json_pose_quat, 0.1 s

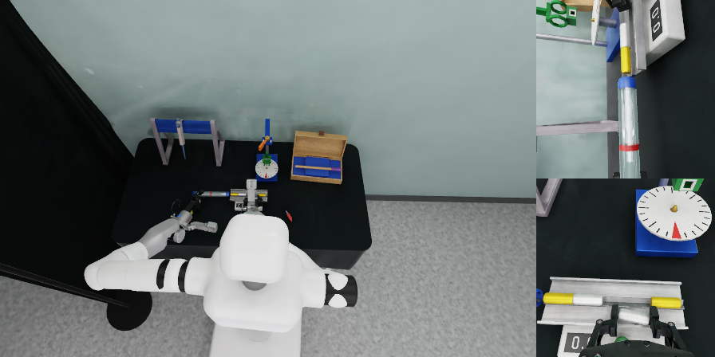R 451 65 61, 76 5 -65, 6 -100 0, 37. L 452 314 53, 92 -27 -29, -31 -1 -95, 24. Camera -157 -39 1333, 49 3 -87, 8 -100 1
{"right": {"position": [0.451, 0.065, 0.061], "rotation": [0.011, -0.907, -0.030, -0.419], "gripper": 0.037}, "left": {"position": [0.452, 0.314, 0.053], "rotation": [0.331, -0.511, 0.621, -0.493], "gripper": 0.024}}

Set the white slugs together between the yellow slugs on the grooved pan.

{"right": {"position": [0.460, 0.071, 0.072], "rotation": [0.014, -0.907, -0.029, -0.420], "gripper": 0.033}, "left": {"rotation": [0.332, -0.511, 0.621, -0.493], "gripper": 0.005}}
